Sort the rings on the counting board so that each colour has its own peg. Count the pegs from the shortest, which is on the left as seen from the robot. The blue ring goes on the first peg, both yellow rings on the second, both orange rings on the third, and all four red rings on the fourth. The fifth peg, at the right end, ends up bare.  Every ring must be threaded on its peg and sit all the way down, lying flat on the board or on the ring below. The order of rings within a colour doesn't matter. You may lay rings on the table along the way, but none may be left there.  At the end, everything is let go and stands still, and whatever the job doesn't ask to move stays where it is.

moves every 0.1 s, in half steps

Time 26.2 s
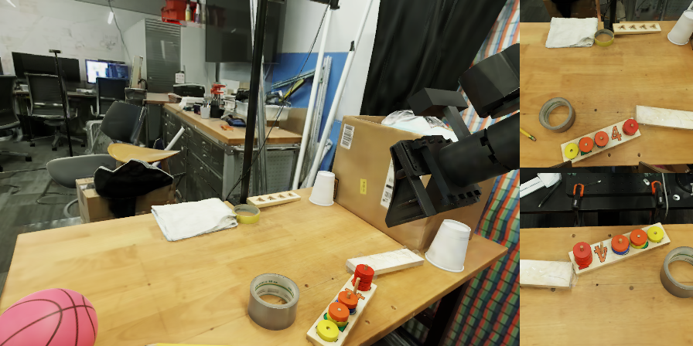C518 R558545348462567564586499551074

R498512501498504501477
R494524502498508501477
R491542498491518497489
R490560495483530493509
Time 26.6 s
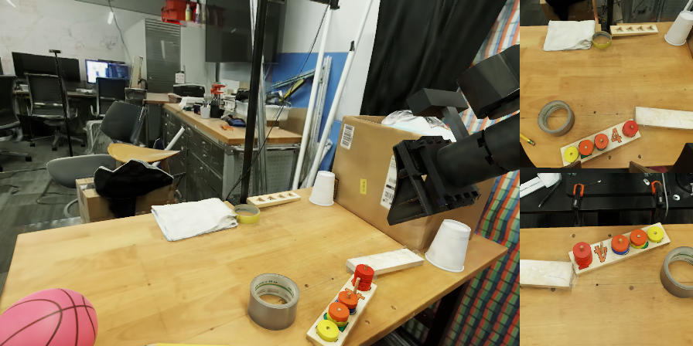C518 R557545349464566566588500548052

R486572494476538490500
R487586498471546488500
R490600501466550485500
R493604498464552484500
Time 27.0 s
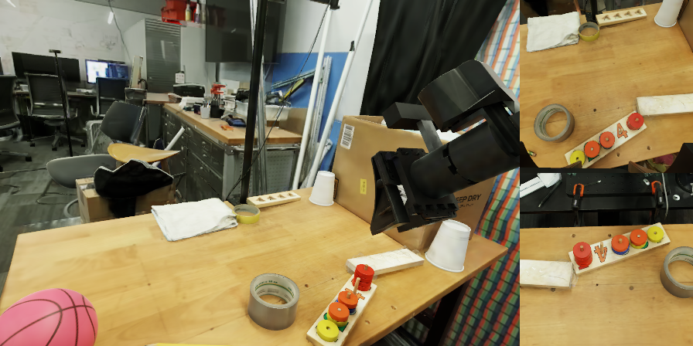C518 R553552349476572566595502532051

R496596493465552488500
R497586490467552489500
R495580491470552492500
R493578492471552494500
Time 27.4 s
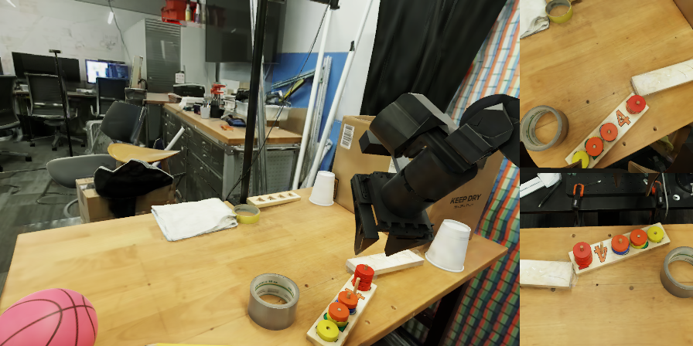C518 R550562350491580560599503510051

R491580490472552496500
R491582490470552497500
R487582491471550500500
R485580492471550502500
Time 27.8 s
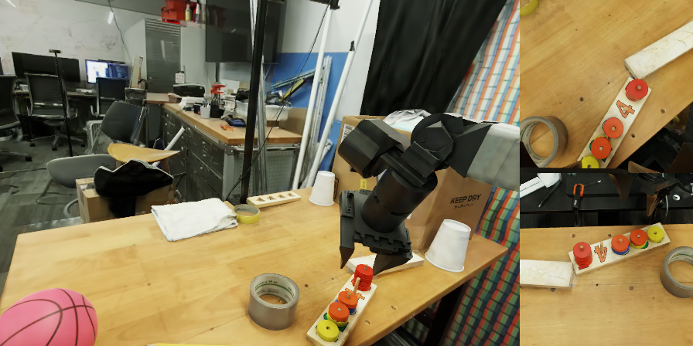C518 R546572351501586552599506487051

R486564489475546507500
R488548487478544511500
R492548486479534506500
R493554485480524502500
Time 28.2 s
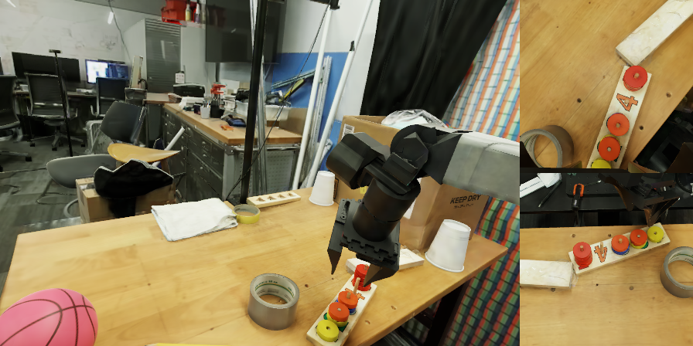C518 R544576351504588548595512470051

R496564487478516496500
R498566486477510494500
R502566485479508492500
R504564484478506490500
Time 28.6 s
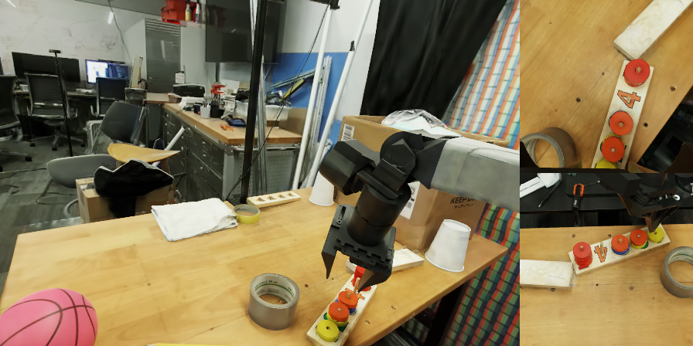C518 R543579351505589545593512464051

R506566484480504489500
R506568484478504488500
R507568483478504488500
R506564486480504489500
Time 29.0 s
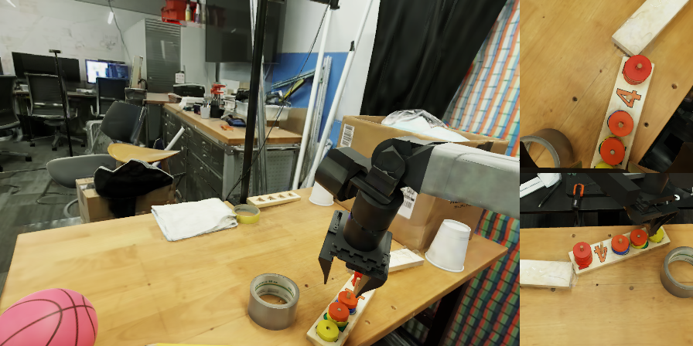C518 R542582351507590542592510463051

R507556483482502489500
R508550485483502491500
R508548485483502491500
R507548483483502491500
R510546484484502490500
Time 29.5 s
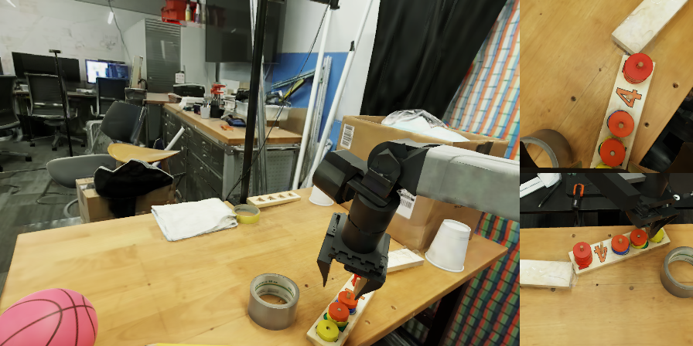C518 R542583351508591541592509463051

R510544484485502492500
R510542484485502492500
R507528488488502495500
R506512492495502497500
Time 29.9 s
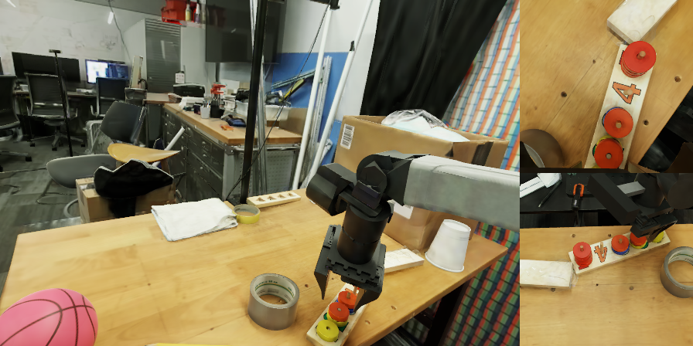C518 R542589350511593536592504462051

R507500494
R507498496
R506494498
R504494499
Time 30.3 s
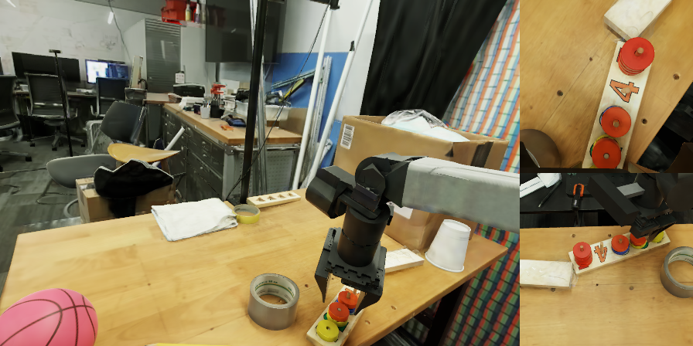C518 R543590349512593534592503461051

R504492499
R502492499
R502492501
R501492502
R501492502
R501492502
R499498502500500500500
R497504503
R497510503497500497500
R497516503
R497522503494500495500
R495528506494500495500
R495530506494500493500
R495530506494500493500
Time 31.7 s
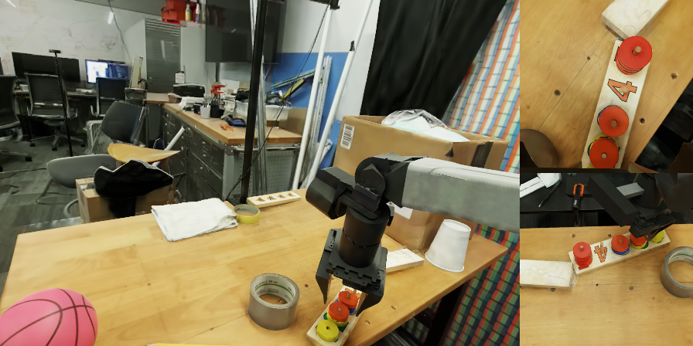C518 R543590349512593534592502461051

R495530506494500493500
R495526506494500495500
R495524506494500495500
R495522506
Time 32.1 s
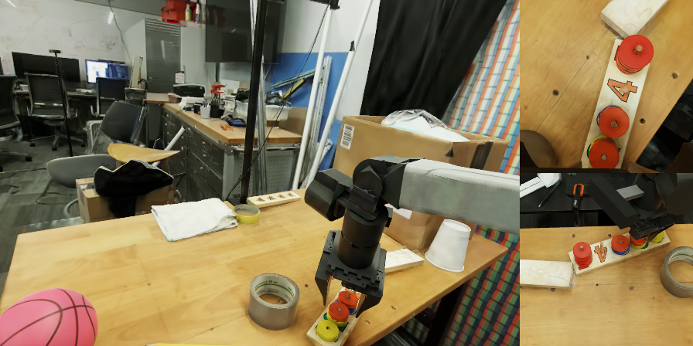C518 R543591349513594533592501461051

R495522504
R495518506
R495506506
R495496506
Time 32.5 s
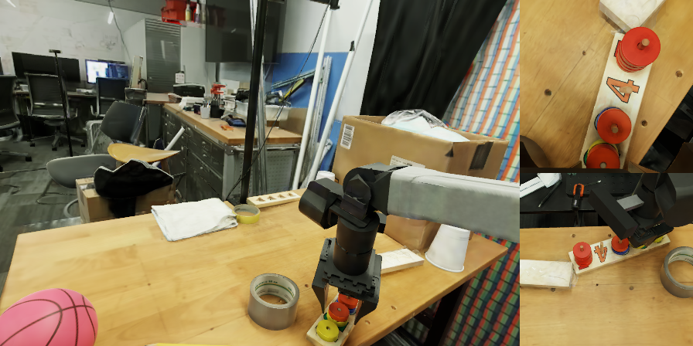C518 R543595349516594530592497461051

R495490506
R495492504
R498496501
hold
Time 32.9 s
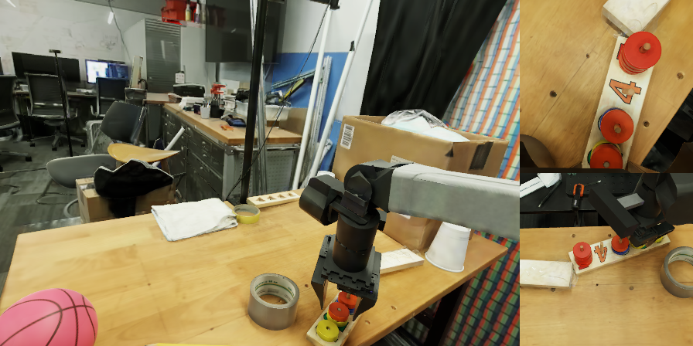C518 R543593350515594531592498461051

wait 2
R499502498500496500500
R497502497499494498500
R497502497499494498500
R497502497
R497502497
R497502497
R497502497
hold
R500500500500498500470
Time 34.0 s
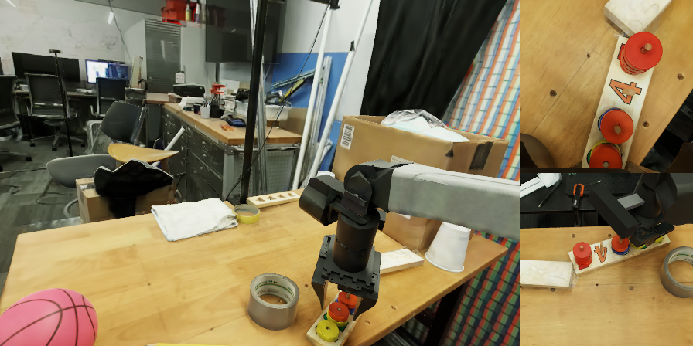C518 R543593350515594531593498463045

R500498500501500502470
R500498500501502502484
R498498501501502502492
R500464500509502508492
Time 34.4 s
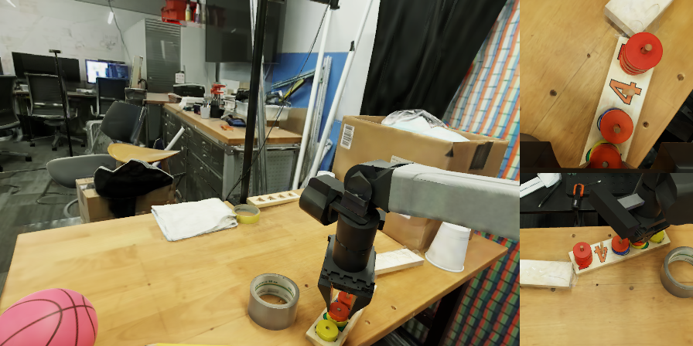C518 R543593350515594531593498463030

R500430500517502516492
R501416498520502517490
R505406494523502520490
R501420504517502514490
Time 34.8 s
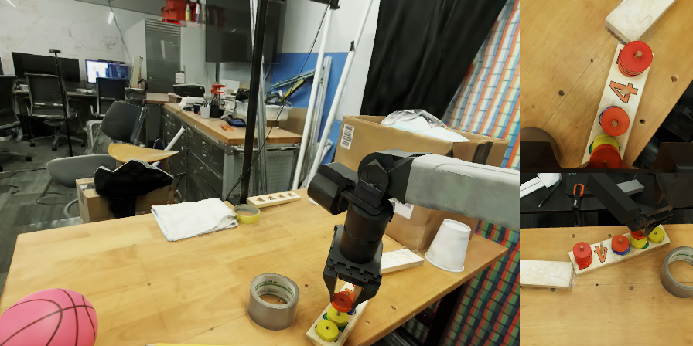C518 R543586349510593536593504463030

R498440513509502508490
R489470534502502501490
R483500549494502493490
R479532561489504491490
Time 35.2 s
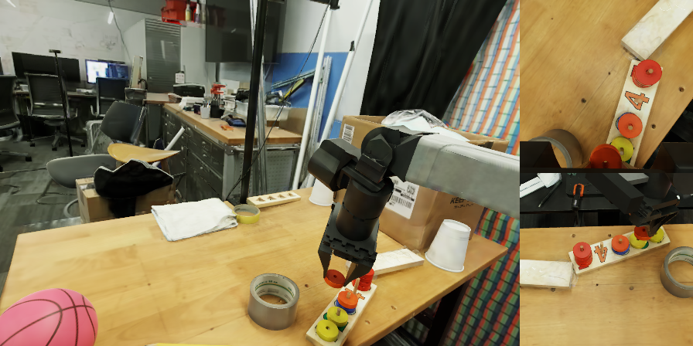C518 R539580355507591540593509464030

R480546566489504491490
R488536552492504494490
R493532538494502495490
R494530527
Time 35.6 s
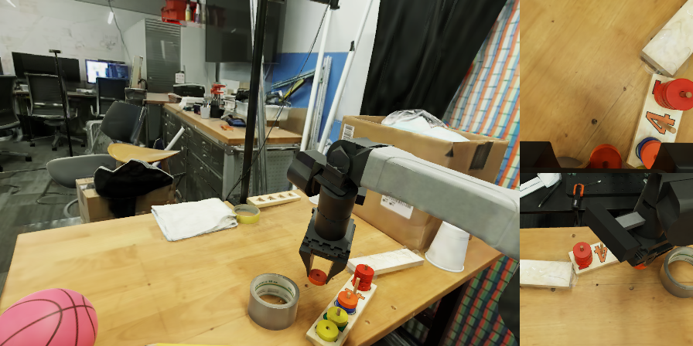C518 R535588364511592536593504462030

R496530522495502497490
R499534517495502497490
R502532512
R504528507496504499490
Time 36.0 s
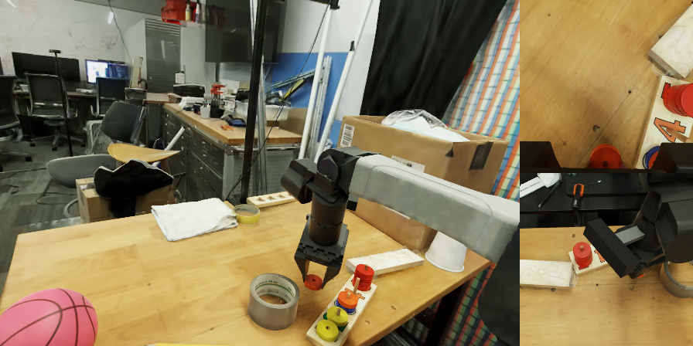C518 R534593366513593534593501463030

R504528507
R502526508
R500532508498502501490
R500530508498502499490
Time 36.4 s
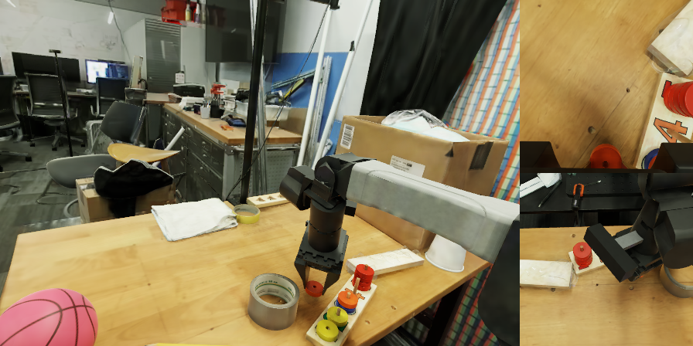C518 R535595365514594532593499462030

R497526511498502501490
R498524513
R497522511
R497516511
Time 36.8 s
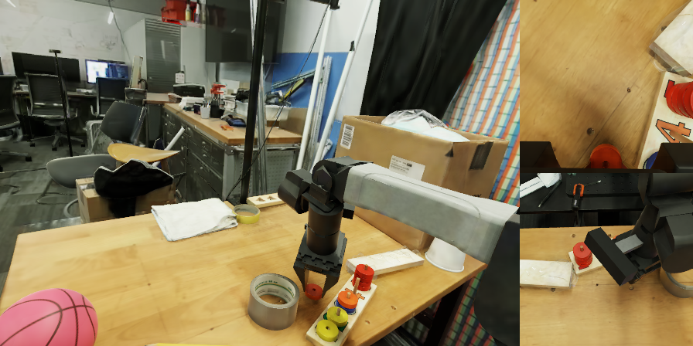C518 R535597365515594531593497463030

R498512513
R497512511
R497512511
R498512509
